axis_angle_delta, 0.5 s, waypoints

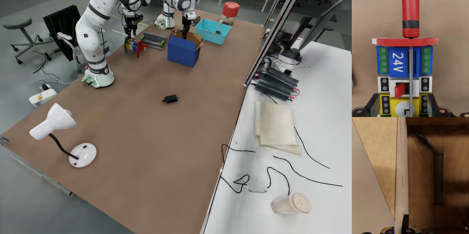R 368 110 161, 1 0 -100, 4 -100 0, 4. L -31 -91 150, 0 -1 -100, -2 -100 1, 61. Camera 844 -1147 858, -21 55 -81, 90 44 6

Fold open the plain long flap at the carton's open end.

right position: 0.1 0.0 0.7; rotation: -0.45 -0.87 0.17 0.4; gripper: 3.0
left position: 0.0 0.0 0.0; gripper: 6.1
